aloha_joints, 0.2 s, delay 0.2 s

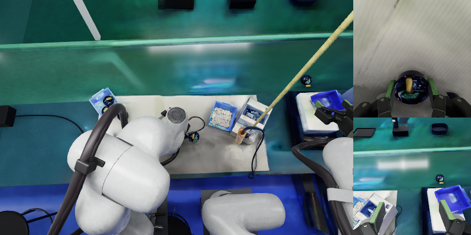R joints 2 -56 -58 -154 -2 155 -53, 351 -542 380, 83 1 -56, 1 -100 -1, 91. L joints -38 11 6 -157 -3 168 -64, 337 -2 11, 0 0 -100, 59 -80 0, 56. Camera 63 -5 1114, 33 0 -95, -3 -100 -2
[-0.657, 0.189, 0.104, -2.737, -0.050, 2.925, -1.109, 0.62, 0.044, -0.981, -1.019, -2.686, -0.034, 2.707, -0.919, 1.00]

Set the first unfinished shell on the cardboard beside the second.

[-0.653, 0.189, 0.100, -2.737, -0.051, 2.925, -1.107, 0.79, 0.044, -0.981, -1.019, -2.686, -0.034, 2.707, -0.919, 1.00]
